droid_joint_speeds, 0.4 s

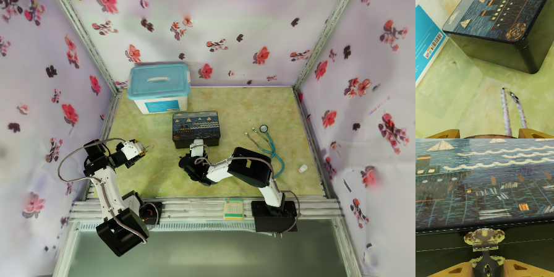R joints 69 118 55 30 64 31, 299 46 76, 97 3 -25, 2 -100 -1, 14. L joints 33 48 37 -47 58 83, 232 285 185, 69 -56 -46, -72 -54 -43, 29. Camera -165 -3 950, 50 -1 -87, -1 -100 0

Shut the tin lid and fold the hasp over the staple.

[0.00, 0.00, -0.01, 0.02, 0.00, -0.01, 0.90, 0.00, 0.00, 0.00, 0.00, 0.00, 0.00, 0.79]
